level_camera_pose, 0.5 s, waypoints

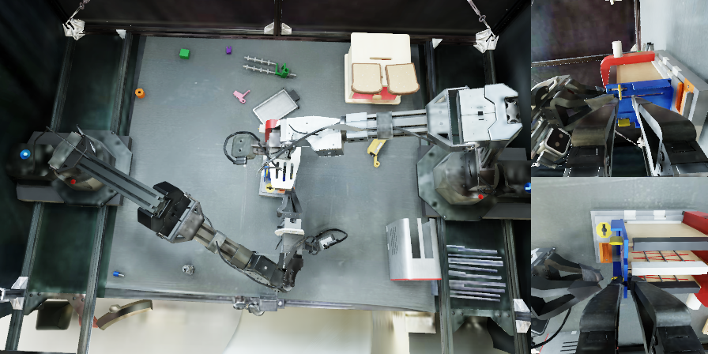R 42 917 267, -1 100 -1, 10 1 99, 4. L 52 941 226, 11 -1 99, -7 100 2, 13. Camera 1035, -1 97 26, 100 1 0
R510729317499600499510501599004 L513735307511499599493600502013

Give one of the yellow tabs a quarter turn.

R510726317499600499510501599019 L513734307510500599495600500014
